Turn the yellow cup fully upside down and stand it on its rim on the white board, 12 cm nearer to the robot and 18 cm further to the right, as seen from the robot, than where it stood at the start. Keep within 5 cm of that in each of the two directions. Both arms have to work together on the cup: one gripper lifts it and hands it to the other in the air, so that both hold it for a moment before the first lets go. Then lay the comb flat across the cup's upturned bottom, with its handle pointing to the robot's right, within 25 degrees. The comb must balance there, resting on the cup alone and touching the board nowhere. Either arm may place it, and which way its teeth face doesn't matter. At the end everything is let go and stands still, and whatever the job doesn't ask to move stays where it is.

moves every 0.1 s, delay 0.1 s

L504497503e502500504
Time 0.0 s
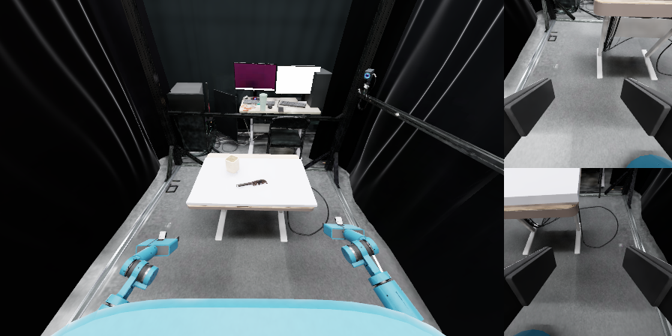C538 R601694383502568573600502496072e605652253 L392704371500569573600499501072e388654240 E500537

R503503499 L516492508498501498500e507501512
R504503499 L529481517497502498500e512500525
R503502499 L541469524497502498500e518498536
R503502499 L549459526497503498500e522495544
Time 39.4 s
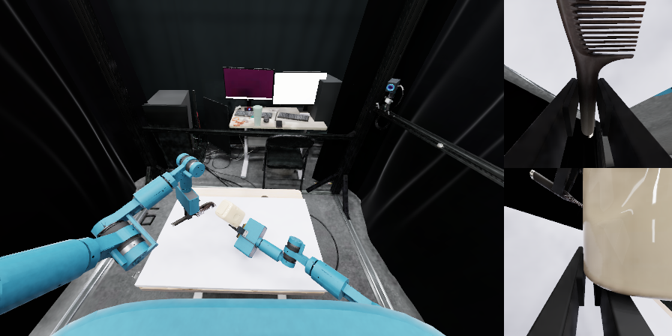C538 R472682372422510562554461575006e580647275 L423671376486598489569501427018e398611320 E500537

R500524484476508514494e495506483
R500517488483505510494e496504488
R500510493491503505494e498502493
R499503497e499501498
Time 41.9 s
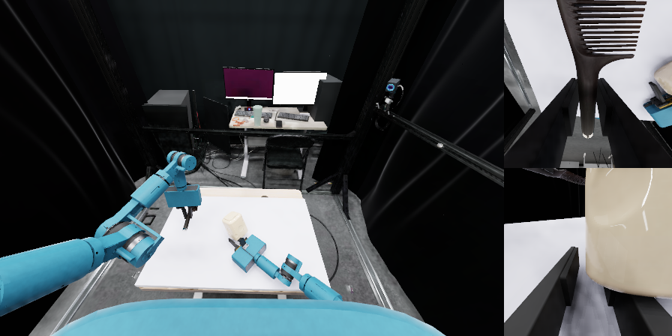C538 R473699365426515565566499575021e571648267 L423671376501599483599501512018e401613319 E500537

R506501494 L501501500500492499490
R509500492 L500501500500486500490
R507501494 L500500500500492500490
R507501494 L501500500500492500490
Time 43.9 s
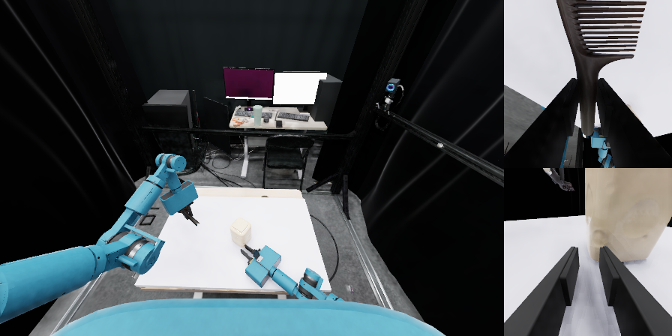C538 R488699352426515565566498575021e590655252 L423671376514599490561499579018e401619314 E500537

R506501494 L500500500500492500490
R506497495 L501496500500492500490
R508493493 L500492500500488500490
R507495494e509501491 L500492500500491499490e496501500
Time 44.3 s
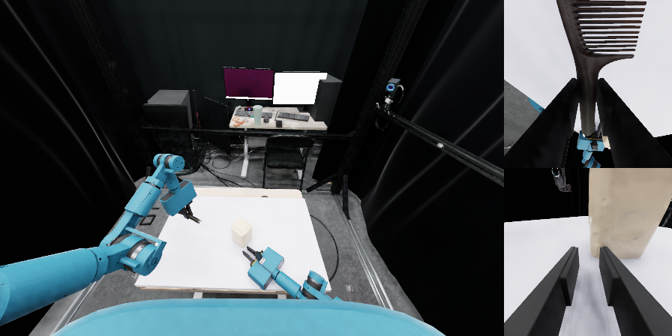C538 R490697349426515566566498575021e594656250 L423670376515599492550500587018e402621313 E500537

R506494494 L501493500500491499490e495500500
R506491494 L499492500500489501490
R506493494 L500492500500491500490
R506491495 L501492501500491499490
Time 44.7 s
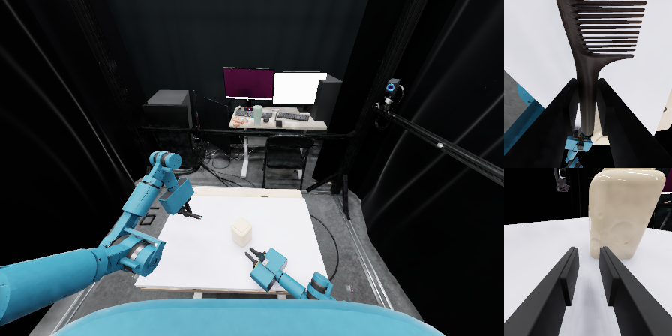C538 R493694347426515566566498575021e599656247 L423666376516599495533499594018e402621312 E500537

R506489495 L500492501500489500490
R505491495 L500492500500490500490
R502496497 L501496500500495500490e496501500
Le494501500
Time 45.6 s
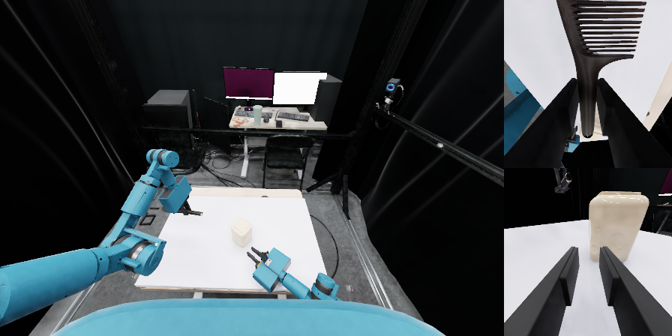C538 R495690345426515565566498575021e604656246 L424662376517599497519500598018e403621312 E500537

L543497508502503499490e510491507
L560496507502503499490e514487510
L573495502501503499490e518483512
L579497496500503499490e520480513
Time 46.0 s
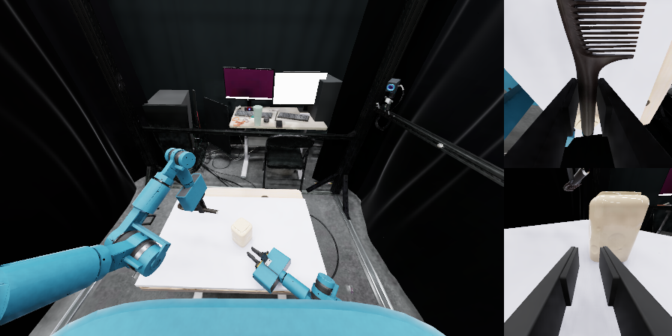C538 R495690345426515565566498575021e604656246 L445661379519598499522497598018e408617315 E500537

L579499490e522478512
L574502484e523478511
L565505480499500502490e522479509
L553507479499498502490e521480507
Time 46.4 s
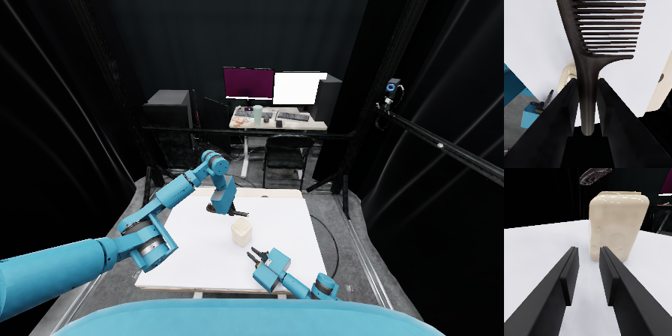C538 R495690345426515565566498575021e604656246 L479662373520598498523497597018e417608320 E500537

L542507481499498502490e517484505
L528507486499498502490e514487503
L515504492e507493502
L505501497e502498501
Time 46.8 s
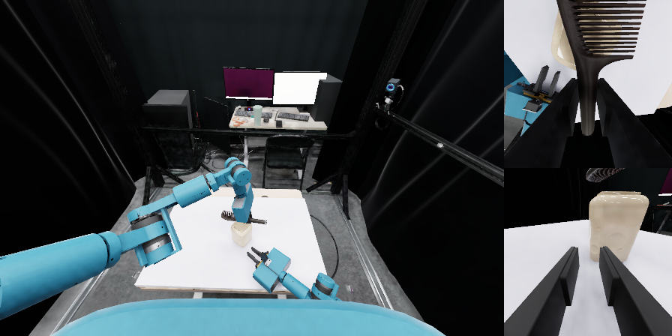C538 R495690345426515565566498575021e604656246 L495664367518598497520499598018e424602322 E500537

hold
hold
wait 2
L500505500
L500510500
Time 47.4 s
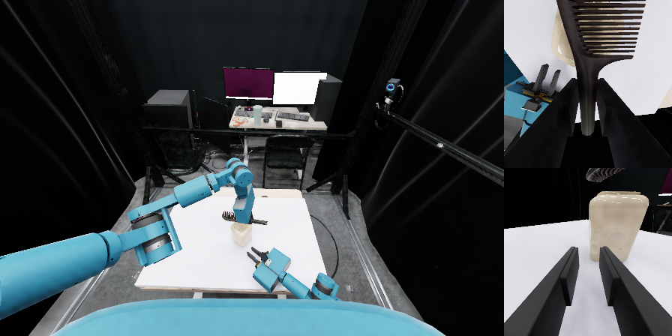C538 R495690345426515565566498575021e604656246 L496665366518598498520499598018e425601322 E500537

L500511500
L500511500500499500490
L499511499e504510494
L499511499e505510494
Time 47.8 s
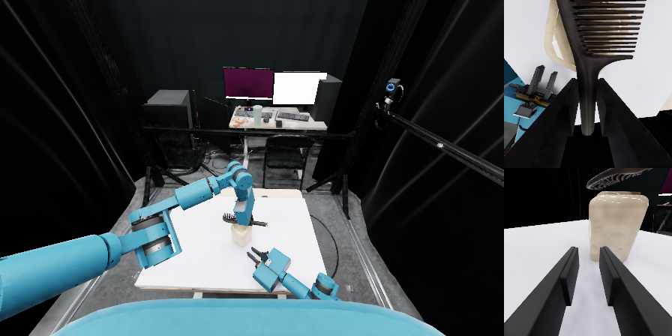C538 R495690345426515565566498575021e604656246 L496669366518598498519499598018e425603321 E500537

L501509499
L500507500
L500505500
L500504499
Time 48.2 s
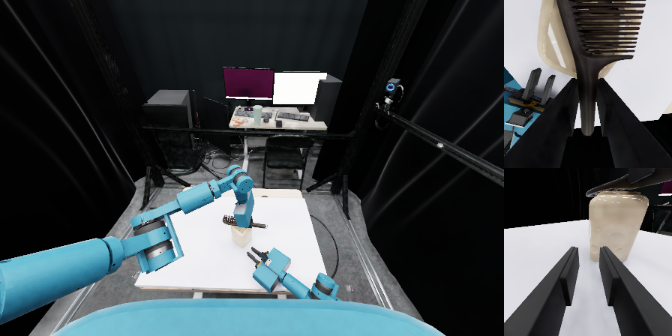C538 R495690345426515565566498575021e604656246 L496672366518598498518499598018e426605320 E500537

L500503499500500500522
L500501500500500500522
L500500500500500500515
hold
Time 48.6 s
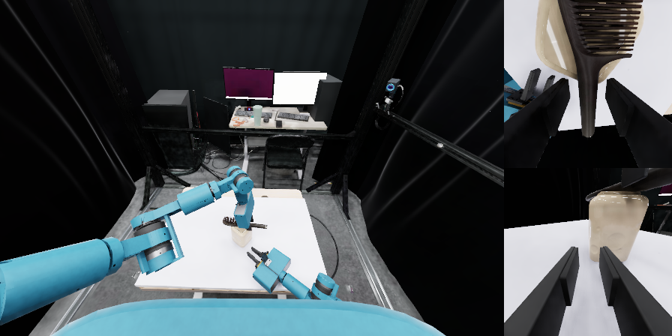C538 R495690345426515565566498575021e604656246 L496673366518598498518499598039e426606320 E500537

hold
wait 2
L500495500
L500489500
L500487500
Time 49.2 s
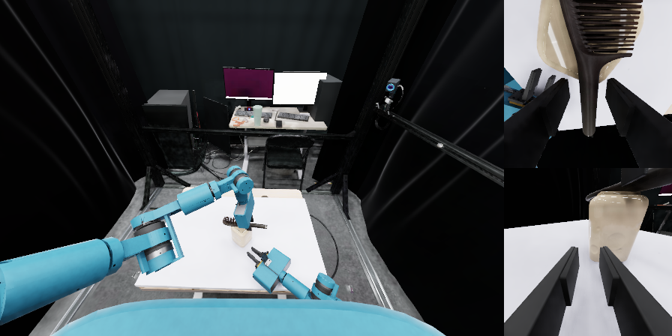C538 R495690345426515565566498575021e604656246 L496672366518598498519499598039e426605320 E500537

L500490501
L500490501
L500488500
L501487500
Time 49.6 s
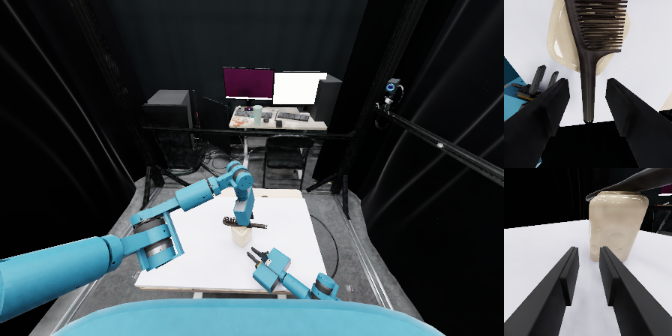C538 R495690345426515565566498575021e604656246 L496668366518598498519499598039e426604321 E500537

L500490500
L500490500
L501488500
L501486501
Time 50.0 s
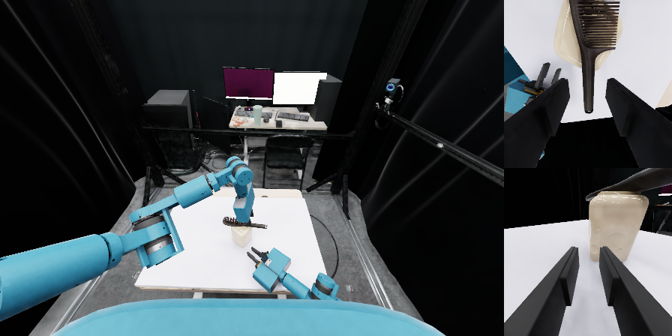C538 R495690345426515565566498575021e604656246 L496662366518598498519499598039e426602322 E500537

L500490500
L500496500
hold
hold
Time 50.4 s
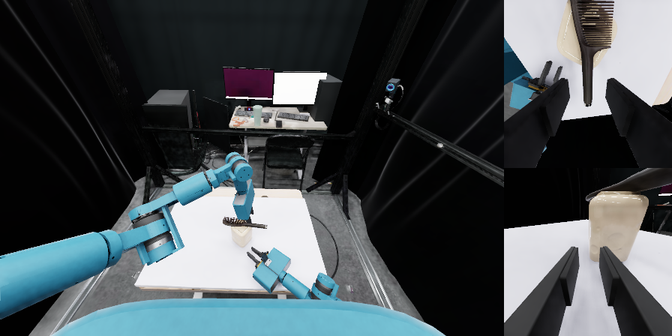C538 R495690345426515565566498575021e604656246 L496659366518598498519499598039e426600322 E500537

hold
hold
hold
hold
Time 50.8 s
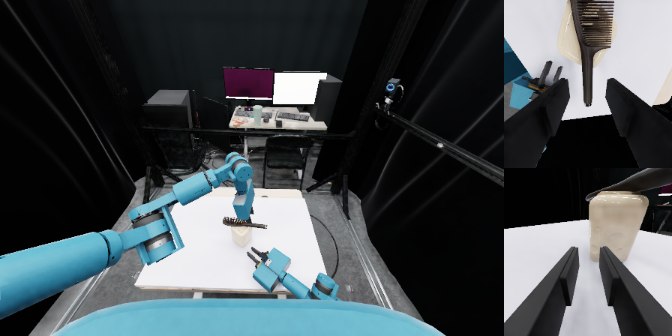C538 R495690345426515565566498575021e604656246 L496659366518598498519499598039e426600322 E500537

hold
hold
hold
hold
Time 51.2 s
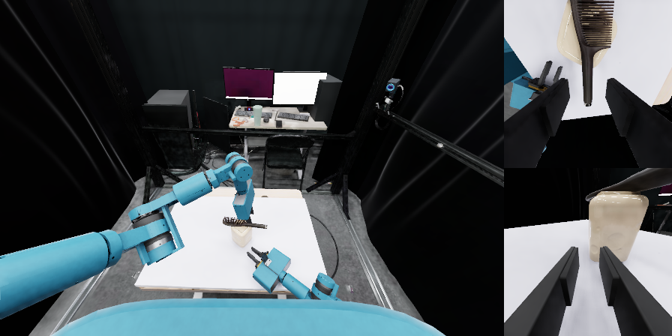C538 R495690345426515565566499575021e604656246 L496659366518598498519499598039e426600322 E500537

hold
hold
hold
hold
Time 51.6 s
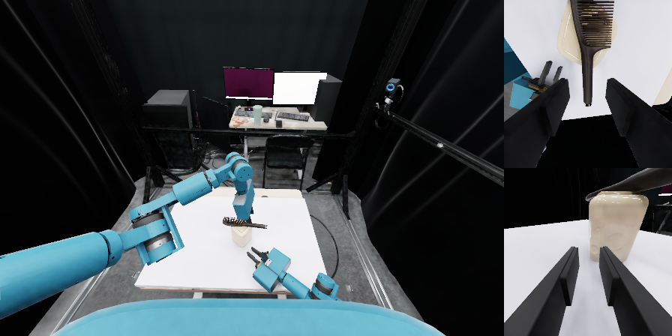C538 R495690345426515565566499575021e604656246 L496659366518598498519499598039e426600322 E500537

done
